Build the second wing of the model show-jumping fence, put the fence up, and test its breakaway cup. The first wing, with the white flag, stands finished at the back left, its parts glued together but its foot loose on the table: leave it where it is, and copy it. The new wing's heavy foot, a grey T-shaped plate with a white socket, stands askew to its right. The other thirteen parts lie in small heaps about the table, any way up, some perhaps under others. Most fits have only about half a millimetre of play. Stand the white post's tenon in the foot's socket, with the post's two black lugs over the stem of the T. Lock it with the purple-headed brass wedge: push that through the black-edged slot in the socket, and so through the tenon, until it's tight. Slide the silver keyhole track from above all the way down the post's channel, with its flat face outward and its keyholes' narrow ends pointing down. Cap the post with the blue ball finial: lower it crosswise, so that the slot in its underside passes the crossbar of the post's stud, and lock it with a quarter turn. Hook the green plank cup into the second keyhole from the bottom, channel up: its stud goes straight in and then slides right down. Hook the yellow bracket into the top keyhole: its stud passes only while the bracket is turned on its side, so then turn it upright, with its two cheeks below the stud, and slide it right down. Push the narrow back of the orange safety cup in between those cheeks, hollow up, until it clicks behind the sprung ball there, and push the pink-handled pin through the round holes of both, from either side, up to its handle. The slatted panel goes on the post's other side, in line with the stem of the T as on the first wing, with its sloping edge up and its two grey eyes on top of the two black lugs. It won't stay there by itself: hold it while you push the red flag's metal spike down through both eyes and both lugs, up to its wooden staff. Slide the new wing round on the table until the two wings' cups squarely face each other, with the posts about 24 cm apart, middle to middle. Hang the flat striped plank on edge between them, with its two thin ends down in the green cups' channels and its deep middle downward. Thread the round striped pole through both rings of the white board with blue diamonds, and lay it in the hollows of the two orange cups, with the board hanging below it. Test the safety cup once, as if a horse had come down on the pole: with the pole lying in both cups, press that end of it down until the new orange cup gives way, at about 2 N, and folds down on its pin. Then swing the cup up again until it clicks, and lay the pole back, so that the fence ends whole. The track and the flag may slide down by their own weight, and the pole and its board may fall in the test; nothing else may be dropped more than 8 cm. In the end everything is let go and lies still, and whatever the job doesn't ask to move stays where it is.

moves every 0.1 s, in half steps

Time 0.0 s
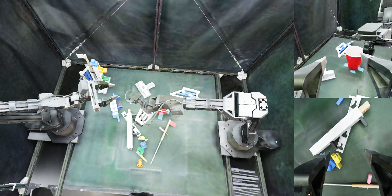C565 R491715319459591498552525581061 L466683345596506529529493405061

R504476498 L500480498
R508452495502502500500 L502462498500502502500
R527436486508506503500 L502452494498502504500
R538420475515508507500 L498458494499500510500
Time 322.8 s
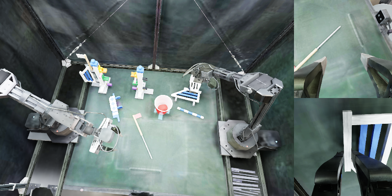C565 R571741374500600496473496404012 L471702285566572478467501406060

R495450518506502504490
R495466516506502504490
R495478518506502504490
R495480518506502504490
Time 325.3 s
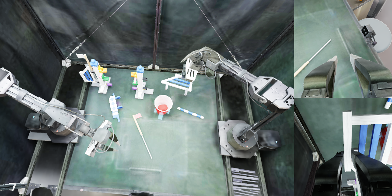C565 R550707377478597507478502402012 L472692277570562465461493408022

R422484481508490522490 L521466452483506483500
R410480476510488527490 L524462448479506481500
R430486477507490520490 L519468461485506485500
R430486475507492520490 L520470467485504485500
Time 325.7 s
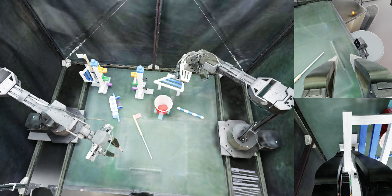C565 R538704375466593511482504402012 L475688271575552458458488410022

R426488471508492524490 L524466464481502483500
R413490464506490526490 L527460460478500479500
R436494468503492518490 L518470471485500485500
R440496468503494518490 L518468477487498485500
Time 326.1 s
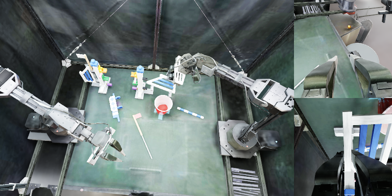C565 R526701372454588514484507402012 L479683266579540454457483411022

R431494463504494522490 L523468480485496483500
R419490458506494528490 L527462478482494479500
R437494460503494520490 L521472482487496485500
R441492458503494520490 L519474489487494485500
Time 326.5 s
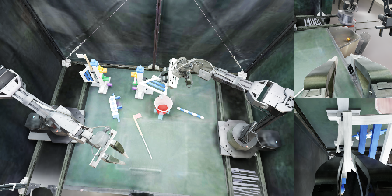C565 R515698368442580516484508402012 L483678264584528454458479412022

R435490459504496522490 L522472494487490483500
R424486453504498528490 L526466498485486481500
R443490456503496520490 L516478497491490487500
R445492456501498520490 L516480503491488487500
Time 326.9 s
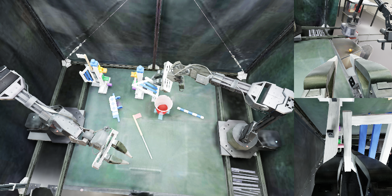C565 R505695363432571518483509402012 L487674264589516458462477410022

R441486454504500524490 L521478509489484485500
R434484451504502526490 L523478512489482483500
R432482441504502530490 L522480521491478483500
R431480439502506532490 L518480527493474480500
